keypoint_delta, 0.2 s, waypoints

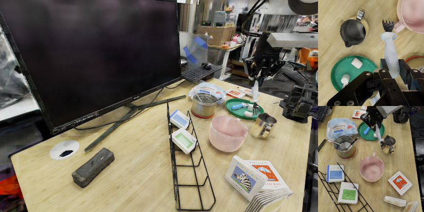R 368 217 529, 1 100 0, -100 1 1, 23. Camera 439, 2 53 85, 100 -3 0

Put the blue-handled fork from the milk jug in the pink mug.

R476506492474501492521500497
